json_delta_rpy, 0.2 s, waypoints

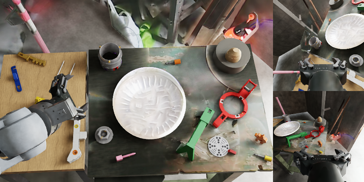R 298 -322 130, 78 26 -57, 29 -96 -3, 102. L 482 251 130, 70 -19 -69, -68 -49 -55, 84. Camera 92 60 959, 43 4 -90, 8 -100 0

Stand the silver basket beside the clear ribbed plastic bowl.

{"left": {"position": {"x": 20.0, "y": 0.0, "z": -1.7}, "rotation": {"roll": 9.8, "pitch": 1.2, "yaw": -6.2}, "grip": 0.81}}
